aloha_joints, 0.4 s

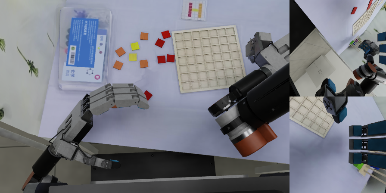R joints -16 109 123 84 70 -121 -3, 415 -332 114, 3 5 -100, 3 100 5, 17, tips -99 -68 134, -90 -97 126, -65 -113 123, -39 -129 119. L joints -55 -93 -74 95 -138 -63 -81, 190 91 136, -35 -81 -47, 90 -43 8, 139, tips -105 38 147, -154 200 130, -124 217 129, -92 230 129. Camera 85 36 907, 28 -1 -96, -4 -100 0
[-0.955, -1.618, -1.290, 1.650, -2.405, -1.098, -1.419, 0.96, -0.105, 0.038, 0.147, -0.154, 0.200, 0.130, -0.124, 0.217, 0.129, -0.092, 0.230, 0.129, -0.279, 1.908, 2.142, 1.468, 1.229, -2.119, -0.054, 0.12, -0.099, -0.068, 0.134, -0.090, -0.097, 0.126, -0.065, -0.113, 0.123, -0.039, -0.129, 0.119]

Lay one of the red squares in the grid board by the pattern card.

[-0.955, -1.618, -1.290, 1.650, -2.405, -1.098, -1.419, 0.98, -0.105, 0.038, 0.147, -0.154, 0.200, 0.130, -0.124, 0.217, 0.129, -0.091, 0.229, 0.130, -0.269, 1.865, 2.097, 1.433, 0.971, -1.990, -0.093, 0.14, -0.099, -0.069, 0.134, -0.089, -0.096, 0.126, -0.064, -0.113, 0.122, -0.039, -0.128, 0.118]
